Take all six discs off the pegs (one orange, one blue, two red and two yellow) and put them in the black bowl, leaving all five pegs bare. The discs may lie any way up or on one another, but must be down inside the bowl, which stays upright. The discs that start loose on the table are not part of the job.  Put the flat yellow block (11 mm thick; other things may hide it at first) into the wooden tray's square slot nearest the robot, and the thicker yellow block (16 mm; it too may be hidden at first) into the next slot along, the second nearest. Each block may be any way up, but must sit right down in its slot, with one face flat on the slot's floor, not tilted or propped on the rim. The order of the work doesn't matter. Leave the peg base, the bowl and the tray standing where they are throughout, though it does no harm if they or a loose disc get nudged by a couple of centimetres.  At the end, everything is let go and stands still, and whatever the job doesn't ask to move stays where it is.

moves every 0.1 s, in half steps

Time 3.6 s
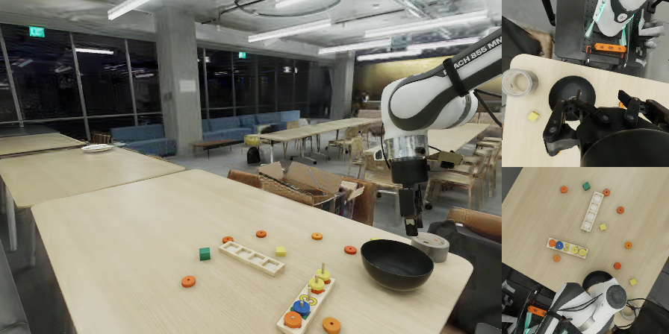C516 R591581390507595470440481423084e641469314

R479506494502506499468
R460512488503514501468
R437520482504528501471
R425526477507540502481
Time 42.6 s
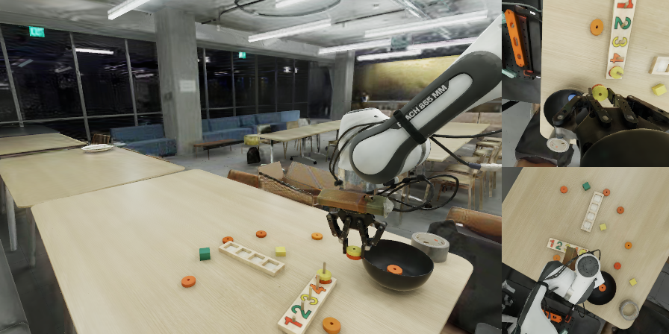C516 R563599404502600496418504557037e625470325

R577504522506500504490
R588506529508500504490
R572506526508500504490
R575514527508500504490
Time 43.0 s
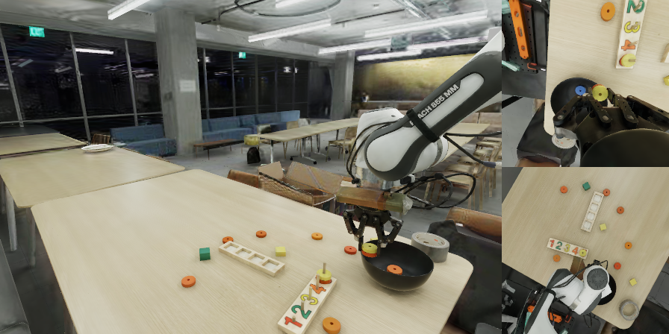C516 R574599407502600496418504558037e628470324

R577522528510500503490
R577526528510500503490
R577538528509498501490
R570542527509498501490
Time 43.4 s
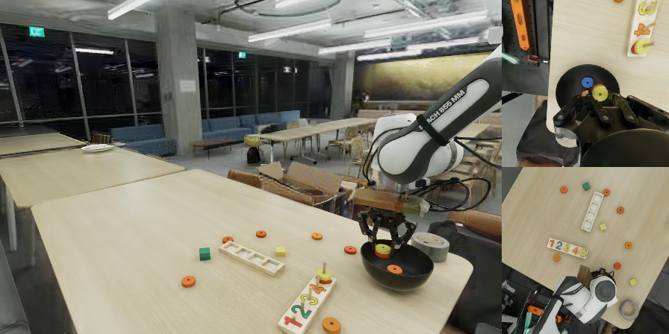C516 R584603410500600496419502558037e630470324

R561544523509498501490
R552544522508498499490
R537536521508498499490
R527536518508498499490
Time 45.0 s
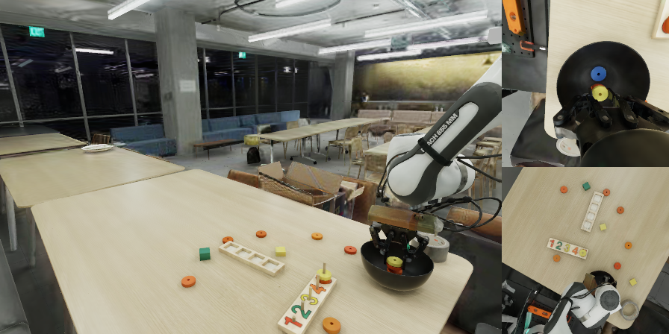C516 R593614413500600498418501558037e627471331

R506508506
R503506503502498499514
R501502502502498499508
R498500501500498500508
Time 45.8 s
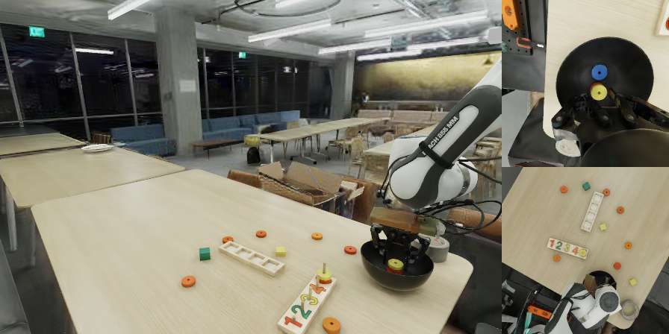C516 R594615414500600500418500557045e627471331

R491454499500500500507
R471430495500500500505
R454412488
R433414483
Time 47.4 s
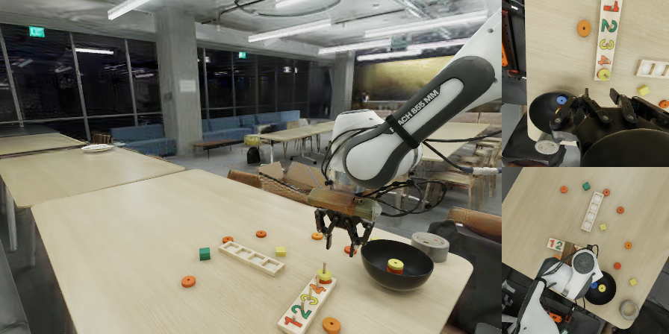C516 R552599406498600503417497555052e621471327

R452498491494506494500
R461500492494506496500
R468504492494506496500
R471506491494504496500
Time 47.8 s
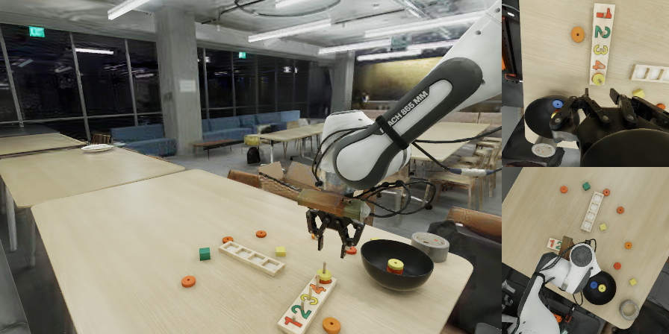C516 R548599406498600502417497556052e619472329

R473506490496504495500
R471506491496504495500
R471504491496506495500
R474504492496506495500
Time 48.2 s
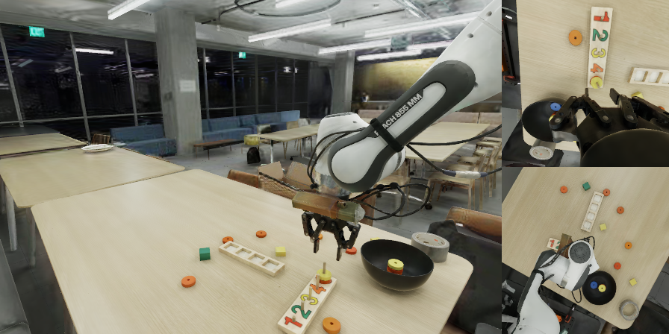C516 R545601405498600502417498556052e617473330

R481502494496506495500
R485500494496504495500
R490498495496504495500
R492498494497504497500
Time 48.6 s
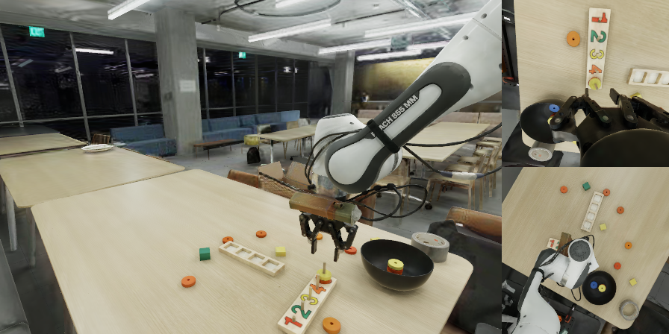C516 R544601405498600501417498556052e616473331

R491498492497504497500
R493498492496504495500
R494498494496504495500
R495498498
hold
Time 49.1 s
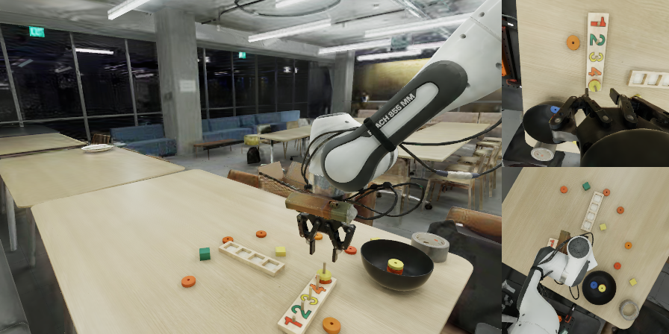C516 R542601404500600500418500557052e616473331

R503500503
R505500502
hold
hold
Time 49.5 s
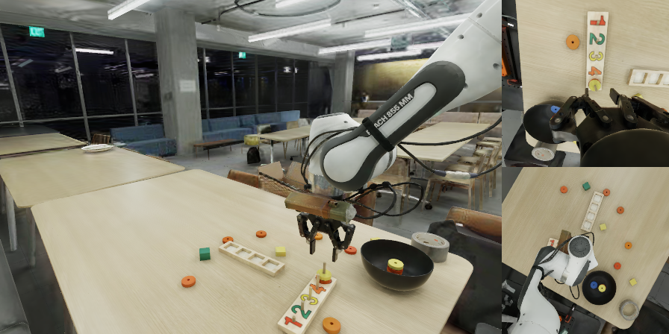C516 R543601405500600499418501558052e615473332

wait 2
R503514501
R505528502
R508542504501502502500
R508550506
R504562507
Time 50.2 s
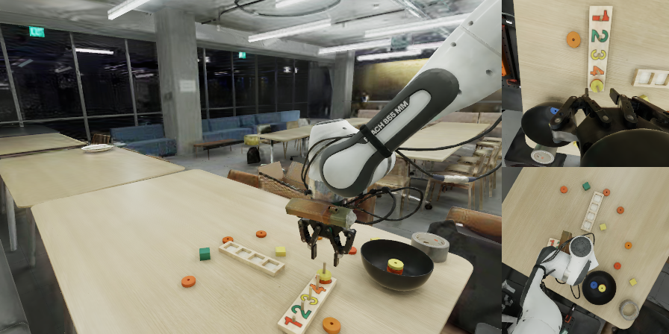C516 R544604405502600498419502558052e614474333

R501572504
R499566503
R499556503
R499538503
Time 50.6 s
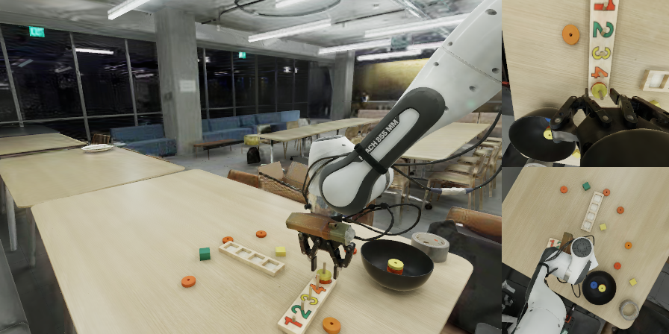C516 R544614405502600498419503558052e610477338

R499524503506500504500
R499514503506500504500
R499508503506500504500
R498506501
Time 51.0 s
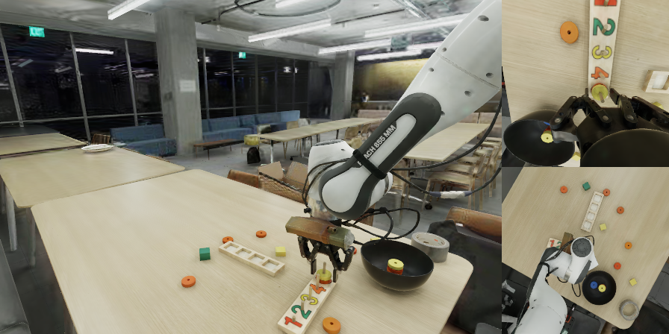C516 R544616405502600498419502558052e609477339

R500504500
R500504500
R500504500
R502504499
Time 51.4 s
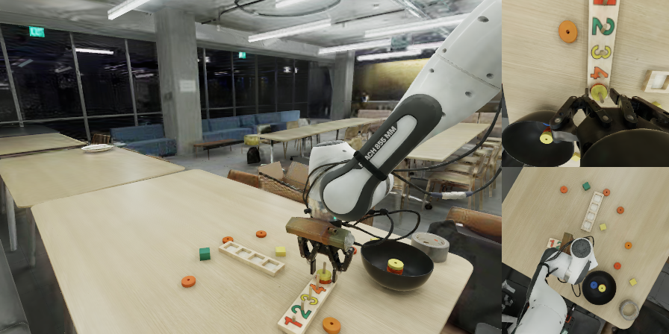C516 R544617405501600500419501558052e609477339

hold
R502500499500500500465
R502498499500500500465
R500496500500500500468
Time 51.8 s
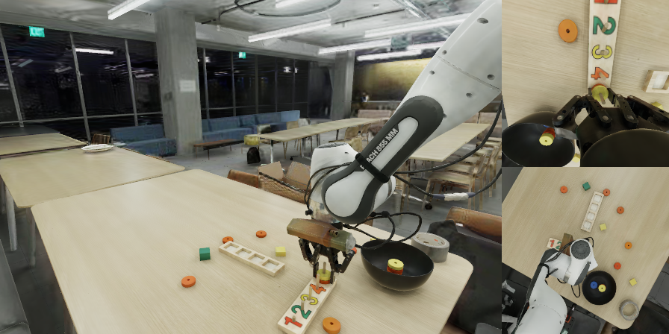C516 R544617405500600500419500558038e609477339

R500496500500500500478
R502490495497500499480
R502482489496500499480
R504468486496500499480
R505454484493500498490
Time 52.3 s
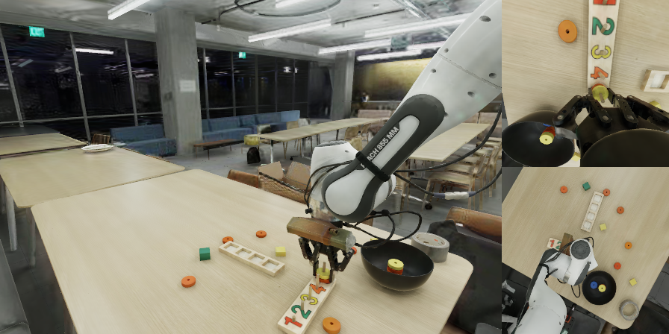C516 R544616405500600501419500558037e610477338

R507444483493500498490
R505438484493500498490
R503438484493500498490
R501438485493500498490
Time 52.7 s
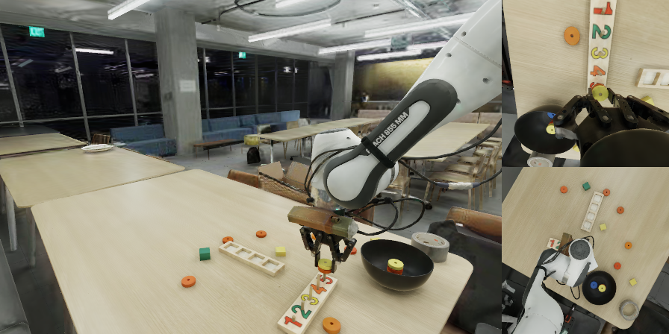C516 R545608405500600500419500558037e613475334

R500440487493500498490
R498440488494500500490
R497456491494500500490
R497470491494500500490
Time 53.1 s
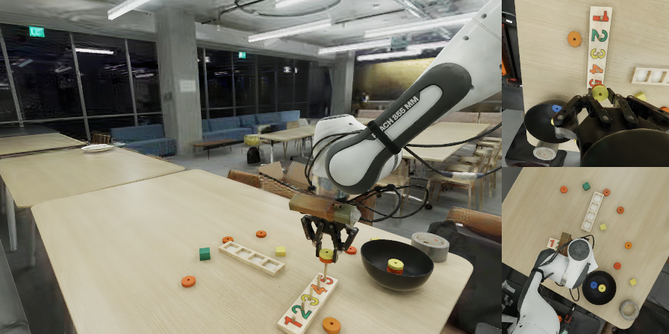C516 R545601405500600501419500558037e616473331

R496484489491500499490
R496492489491500499490
R494494489491500499490
R495494491491500499490
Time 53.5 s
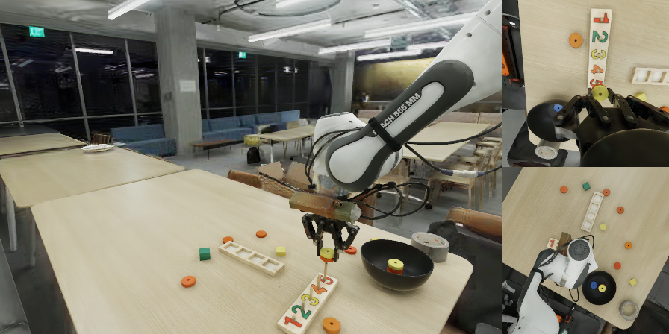C516 R545600404501600500419501559037e617473330

R494494494494500500490
R493496498
R496498499
hold
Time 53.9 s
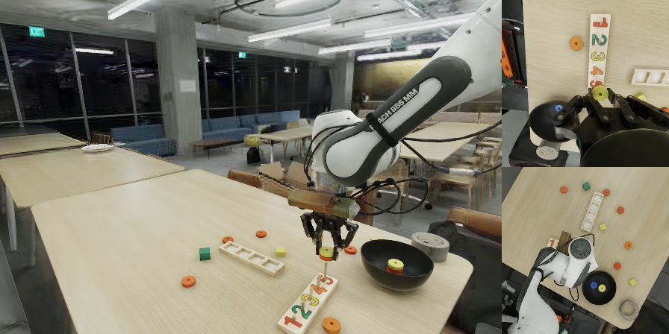C516 R545599403501600498419502559037e617473330

hold
R498504501
R499504503
R499504503
R501504502
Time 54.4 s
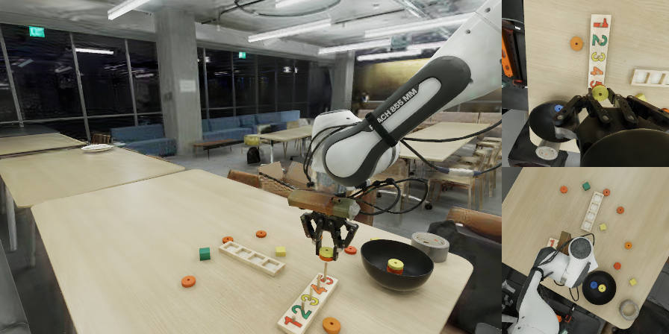C516 R544599403501600497419502558037e617473330

hold
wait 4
R524490502
R548480505
R578480505
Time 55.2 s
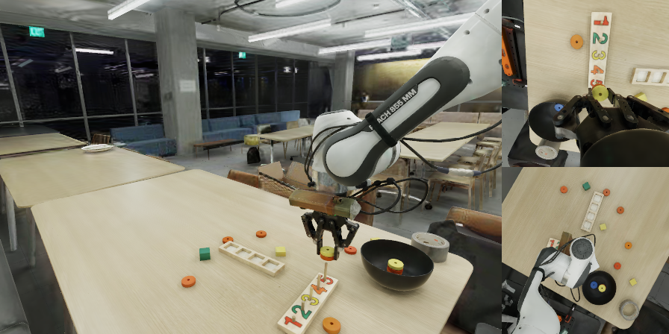C516 R546599404501600497419502558037e617473330

R601480499
R616484492503500501490
R593486483
R593488481
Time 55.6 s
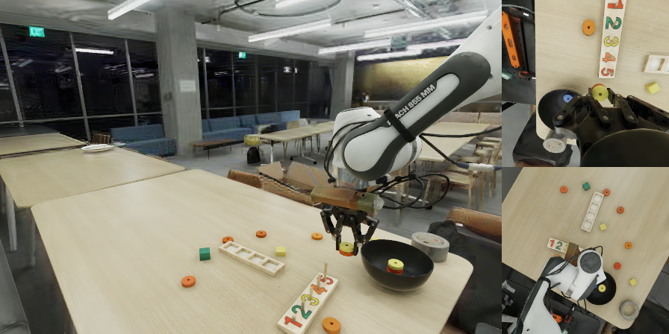C516 R559598406501600497419503559037e623471327

R593492483
R604494488507498502490
R588496491507498502490
R588504493509498501490
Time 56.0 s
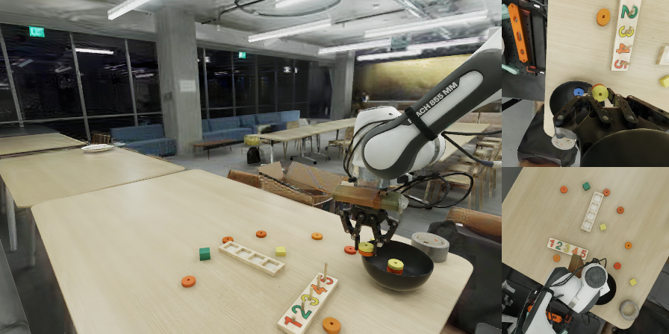C516 R570598406501600496419503559037e628470323

R590512492509498501490
R572512494509498501490
R566530494509498501490
R553540494509498501490
